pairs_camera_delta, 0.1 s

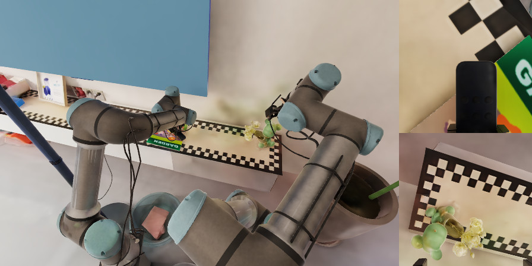R 329 -62 821, -2 28 96, -100 4 -3, 87. L -140 -4 1263, 0 70 72, -76 47 -45, 37. Camera 951, 0 -70 -72

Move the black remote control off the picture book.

R: grip=+1 | L: position x=+114 y=+25 z=-18 rotation rx=+0.0 ry=+3.1 rz=+3.2 grip=-37
